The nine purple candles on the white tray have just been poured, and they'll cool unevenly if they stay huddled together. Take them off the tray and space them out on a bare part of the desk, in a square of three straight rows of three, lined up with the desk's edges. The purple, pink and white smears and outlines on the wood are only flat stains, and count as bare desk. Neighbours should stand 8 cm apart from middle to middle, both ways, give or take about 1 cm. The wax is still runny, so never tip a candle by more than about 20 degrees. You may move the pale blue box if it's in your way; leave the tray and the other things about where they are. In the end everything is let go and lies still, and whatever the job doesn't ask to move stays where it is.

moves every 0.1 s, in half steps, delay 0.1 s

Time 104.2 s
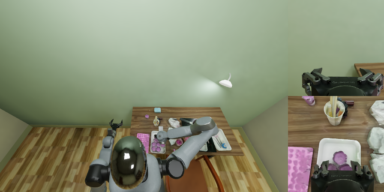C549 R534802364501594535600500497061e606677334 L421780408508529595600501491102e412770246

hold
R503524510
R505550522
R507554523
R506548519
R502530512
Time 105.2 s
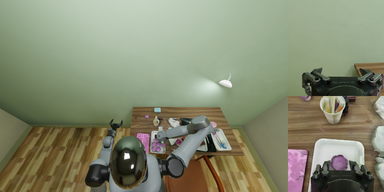C549 R535813368501594535600500497041e603682338 L421780408508529595600501491102e412770246

R500502500500500500484
R498502501500500500484
R500500500500500500484
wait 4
R500468500
R500434500
R468414533502498499490
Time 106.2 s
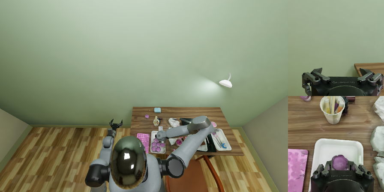C549 R536808368501594534600500497041e602679338 L421780408508529595600501491102e412770246

R437412561503494501490
R409440593505490503490
R403472605504492501490
R400496610502492499490
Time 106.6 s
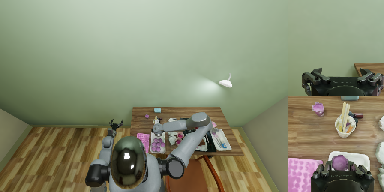C549 R521797382499594534600500501041e595675343 L421780408508529595600501491102e412770246

R403502614502492499490e419532563
R409506618502492499490e426542552
R411510618503492501490
R416510622503492501490
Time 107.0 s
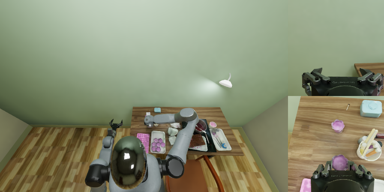C549 R502798403497594534600500508041e578679355 L421780408508529595600501491102e412770246

R423512624502492499490
R428520625502494499490
R430528620503496501490e408558526
R450546591e426564517
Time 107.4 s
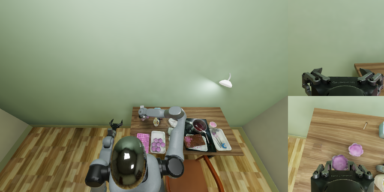C549 R487802427495594534599500515041e561686362 L421780408508529595600501491102e412770246

R468560560500500500490
R487554525
R499540511
R503520503
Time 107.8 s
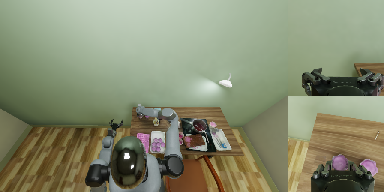C549 R483812434495594533599500515041e551695364 L421780408508529595600501491102e412770246

R500506500
hold
hold
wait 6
R498500501500500500521
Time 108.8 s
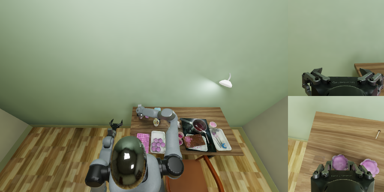C549 R483813434495594534599500515041e551696364 L421780408508529595600501491102e412770246

R498500501500500500521
R501500502500500500518
R503502501500500500506
hold
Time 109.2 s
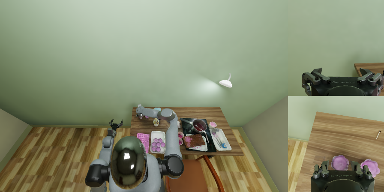C549 R483813434495594534599500515061e551695364 L421780408508529595600501491102e412770246

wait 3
R503468491
R507434483
R526426448505490503500
R544442413508482504500
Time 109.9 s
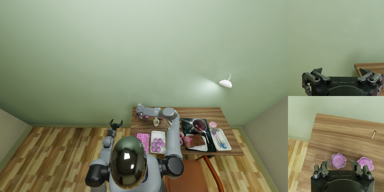C549 R485803431494593536599500517061e559690362 L421780408508529595600501491102e412770246

R563476380505476503500
R562488374507472502500
R569498370505472503500
R567498372505472503500
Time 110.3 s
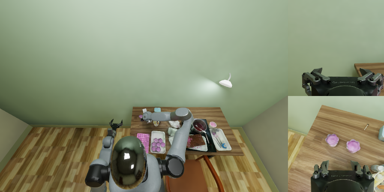C549 R498800408486591539594500534061e581681354 L421780408508529595600501491102e412770246

R573498377508470504500e602472431
R573500377506470505500
R580502379504472505500
R579500384506472506500
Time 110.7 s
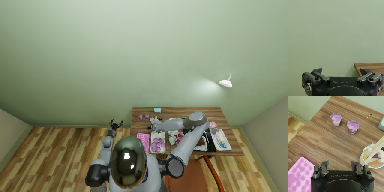C549 R513799386474588541584499555061e602677337 L421780408508529595600501491102e412770246

R584502384506472505500
R584504384504474505500
R585502390502476508500
R588504393502478508500
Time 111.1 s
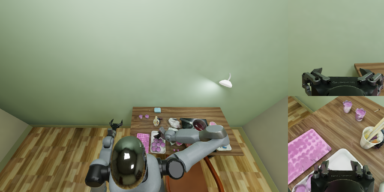C549 R530800364462585538569499572061e619682303 L421780408508529595600501491102e412770246

R585504401502484508500
R572502409504488511500e478640184
R571510430504496507500e462562294
R562526450500502500500
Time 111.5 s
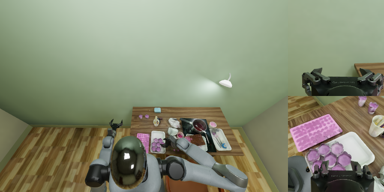C549 R545801345454582534560500580061e625699258 L421780408508529595600501491102e412770246

R520514477
R508504493
hold
hold
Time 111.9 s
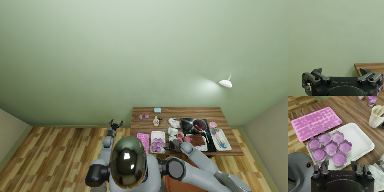C549 R548803343454582534559500581061e623699250 L421780408508529595600501491102e412770246

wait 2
R488522508
R479544515
R479548513
R483540512
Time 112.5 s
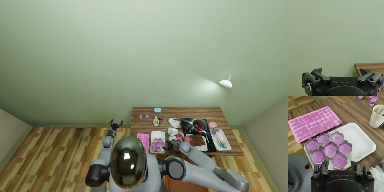C549 R544809345454582535560500580061e625698258 L421780408508529595600501491102e412770246

R488526508
R494516502
R498508501500500500463
R501502502500500500463
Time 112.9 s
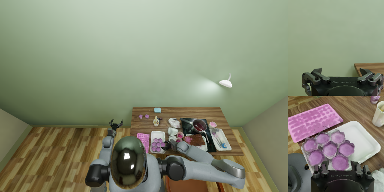C549 R543813346454582534559500581053e627696268 L421780408508529595600501491102e412770246

R503500501500500500472
R501500502500500500483
R500500500500500500483
R500500500500500500483
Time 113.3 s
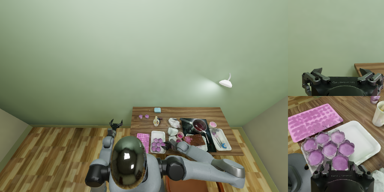C549 R543813346454582534559500580042e627696267 L421780408508529595600501491102e412770246

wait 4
R500470500
R500440500
R488404510
R481386519
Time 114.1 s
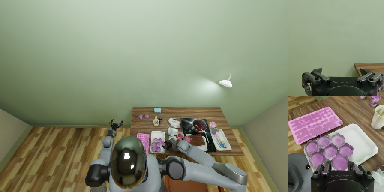C549 R543803346454582533559501581042e627696264 L421780408508529595600501491102e412770246

R444410551
R414448575503502501490
R401480579e504360783
R405496578501496496490
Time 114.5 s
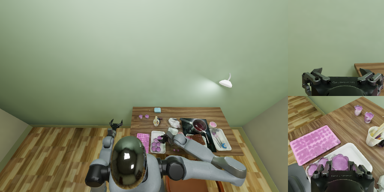C549 R527789360452580536562502578042e625689283 L421780408508529595600501491102e412770246

R408510574500498494490
R400508577
R399506579499498498490
R399502586499500498490
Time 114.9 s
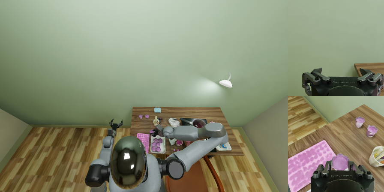C549 R508790375454582535562501578042e611674325 L421780408508529595600501491102e412770246

R402502589
R402504591502502499490
R406508596
R409510597502502499490
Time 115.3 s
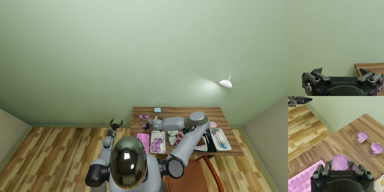C549 R488791393455582536563501577042e592675346 L421780408508529595600501491102e412770246

R415514604
R420520606502504499490
R430528612
R437534614
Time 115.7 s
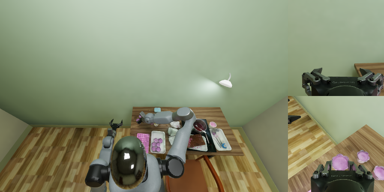C549 R471795413455582537564501577042e574681357 L421780408508529595600501491102e412770246

R449544612502504499490
R454552608
R470564574
R486566548501504497490
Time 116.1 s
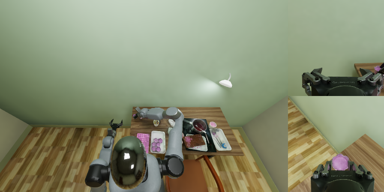C549 R461805431456581538565500576042e558690363 L421780408508529595600501491102e412770246

R498556521
R502540506
R505520503
R503508501e490496501
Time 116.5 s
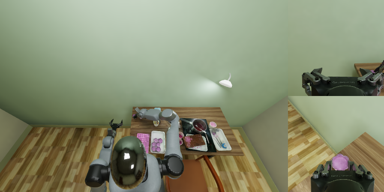C549 R461813434457582538566500575042e553696363 L421780408508529595600501491102e412770246

Re492492502
hold
hold
hold
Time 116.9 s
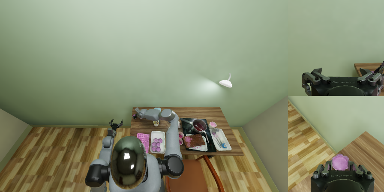C549 R461813434457582538566500575042e552696364 L421780408508529595600501491102e412770246

hold
R503500501500500500520
R500500500500500500520
R500500500500500500517
R500500500500500500506
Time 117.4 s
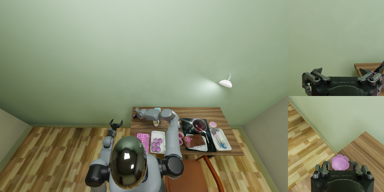C549 R461813434457582538566500575060e552696364 L421780408508529595600501491102e412770246

hold
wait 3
R508468491
R517438482
R541432450497502499500
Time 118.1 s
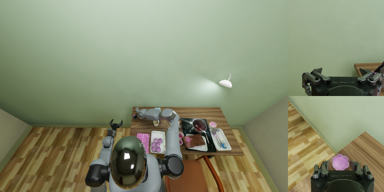C549 R463807433457582539566499575061e556692363 L421780408508529595600501491102e412770246

R560448415494502495500
R570474386492500494500
R572488381492500494500
R574498379489500493500
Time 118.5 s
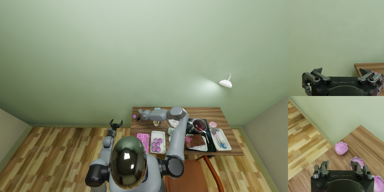C549 R477800415461585537568499573061e571681359 L421780408508529595600501491102e412770246

R572498381489500493500
R573496383491502492500
R574498381491502492500
R572496380489502493500
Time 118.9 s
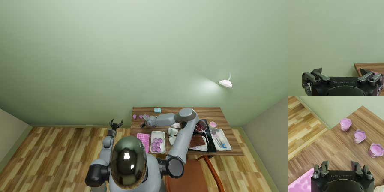C549 R492800393467589532569499572061e585676351 L421780408508529595600501491102e412770246

R573496383489502491500
R573496385489502491500
R573496385489502493500
R575496385491502492500
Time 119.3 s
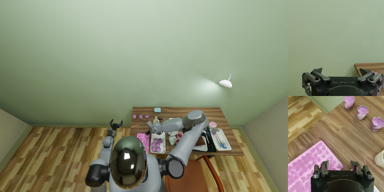C549 R507799371473593527571500571061e597673341 L421780408508529595600501491102e412770246

R573496383491502492500
R572494381489502493500
R573494383490502495500e558484424
R571498390492502496500e554488418
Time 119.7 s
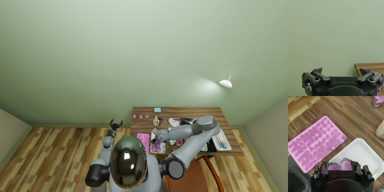C549 R523799349479595522572500570061e609671328 L421780408508529595600501491102e412770246

R567502391492502496500
R549512416494502495500
R532520440
R514514471
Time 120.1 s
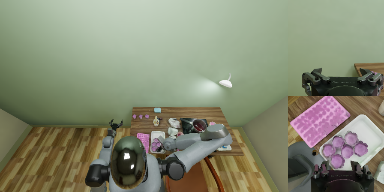C549 R534801333482596520572499569061e617670316 L421780408508529595600501491102e412770246

R504506484e497494503
Re494490508
hold
hold
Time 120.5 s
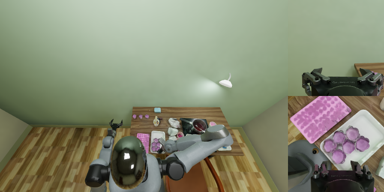C549 R534802332482596520573500569061e617671316 L421780408508529595600501491102e412770246

hold
R494524506
R485550513
R488556514
R490550509
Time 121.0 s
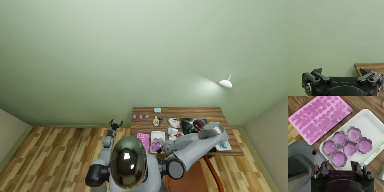C549 R532809333482596519573500569061e614675323 L421780408508529595600501491102e412770246

R495532506
R499518503
R499508503500500500463
R499504504500500500463
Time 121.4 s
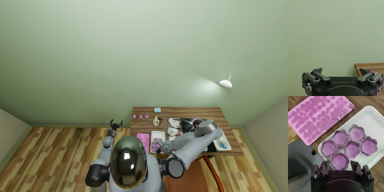C549 R531813334482597519572500569052e611678328 L421780408508529595600501491102e412770246

R499500504500500500472
R499500503500500500484
R499500503500500500484
R501500502500500500484
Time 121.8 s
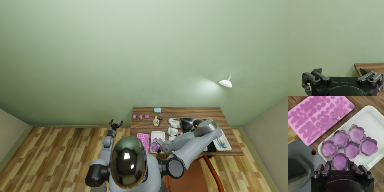C549 R531813334482597519572500569041e612677326 L421780408508529595600501491102e412770246

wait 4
R500468500
R500436500
R488400514
R480384531
R460414579505504503490
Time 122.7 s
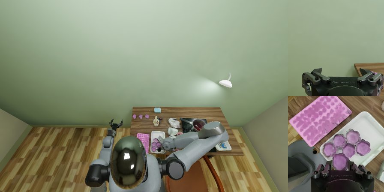C549 R531797336483597517573501569041e612669323 L421780408508529595600501491102e412770246

R444452616505506503490
R441482635504506501490e410452603
R439494636504506499490e403460599
R446502636503506497490
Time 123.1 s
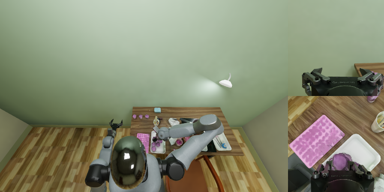C549 R520791359483597519576501564041e602660332 L421780408508529595600501491102e412770246

R443502635502508499490
R446504636503508501490
R448506637503508501490e412494561
R456514637502510499490e406498556
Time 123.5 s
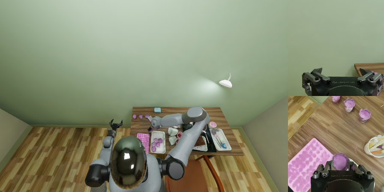C549 R508792384483597519580502560041e585660346 L421780408508529595600501491102e412770246

R466516642503508497490
R478546624502508499490
R482568610502508499490
R492586563e436554538
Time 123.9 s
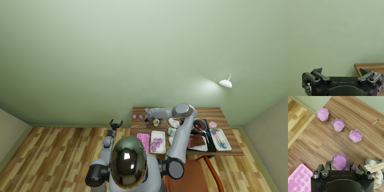C549 R503800409485597521583500556041e571665355 L421780408508529595600501491102e412770246

R494584533e448548529
R503566510
R504546501
R500520500
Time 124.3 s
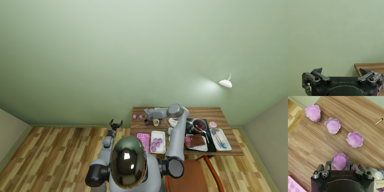C549 R502812413486597522583500555041e564673360 L421780408508529595600501491102e412770246

R499510498
hold
hold
hold
R498502501500500500521
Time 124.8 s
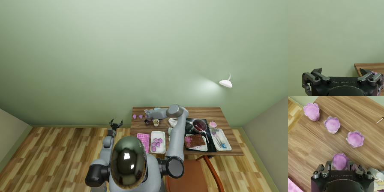C549 R502813413486597522583500555041e563674360 L421780408508529595600501491102e412770246

R500502500500500500521
R500500500500500500518
R499500498500500500506
hold
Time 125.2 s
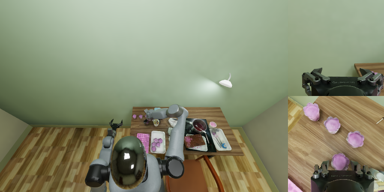C549 R502813413486597522583500555061e564673360 L421780408508529595600501491102e412770246

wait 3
R503468495
R506438492
R516428457503480501500
R523436420503462503500
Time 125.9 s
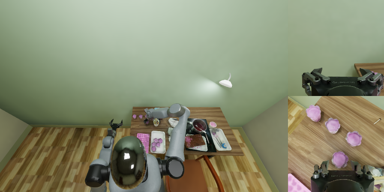C549 R503804410484596522580499560061e567667357 L421780408508529595600501491102e412770246

R535464389499454504500e552430457
R536480386501450504500e542442460
R549492393501448502500
R553494400499448503500
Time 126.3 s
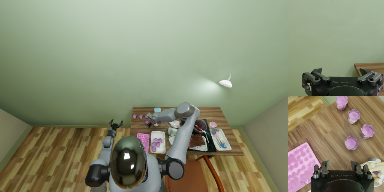C549 R510799389475595516553499585061e577656349 L421780408508529595600501491102e412770246

R563496412501450502500
R566496417501450504500
R578498421499452504500
R586498427499452503500
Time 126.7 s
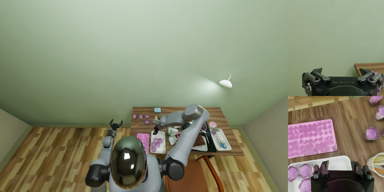C549 R523798372468595506516499599061e586651341 L421780408508529595600501491102e412770246

R589504429499454503500
R588506431499458503500e550496453
R568516443499474503500e544510466
R541522462501490502500
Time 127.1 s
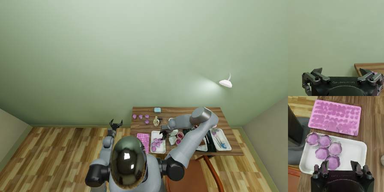C549 R540800358466594496487500599061e594649334 L421780408508529595600501491102e412770246

R517514480
R505504490
hold
hold
